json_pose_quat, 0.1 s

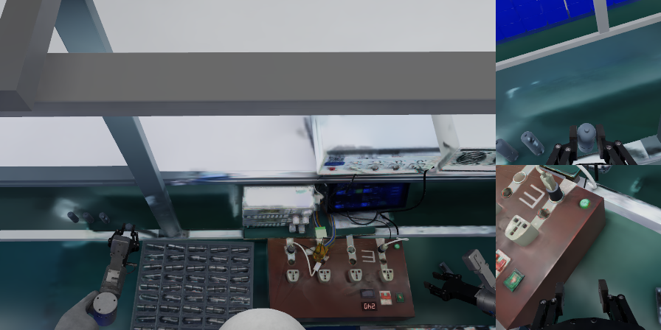R 308 -512 120, 47 56 -69, 63 -75 -18, 39. L 459 385 124, 96 -3 -29, -10 -97 -21, 21. Camera 47 39 1351, 46 -1 -89, 0 -100 1
{"right": {"position": [0.308, -0.512, 0.120], "rotation": [0.212, -0.875, -0.280, -0.334], "gripper": 0.039}, "left": {"position": [0.459, 0.385, 0.124], "rotation": [0.056, -0.797, 0.105, -0.592], "gripper": 0.021}}

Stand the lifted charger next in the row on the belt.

{"right": {"position": [0.332, -0.559, 0.105], "rotation": [0.154, -0.899, -0.276, -0.302]}, "left": {"position": [0.493, 0.423, 0.116], "rotation": [0.040, -0.841, 0.015, -0.539], "gripper": 0.007}}
